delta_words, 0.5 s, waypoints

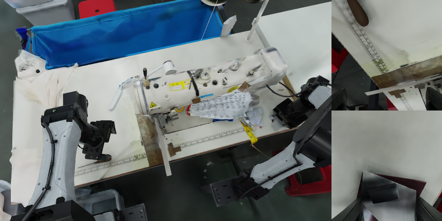R 484 795 276, 4 100 1, 55 -1 -84, 51. L -191 680 145, 27 96 -3, 12 0 99, 80. Camera 811, 0 93 37, 100 0 0

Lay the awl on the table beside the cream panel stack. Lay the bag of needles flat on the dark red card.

R right 4 up 22 away 9 tipaway 2 cw 1 tipright 2 open 15 L right 0 open 1
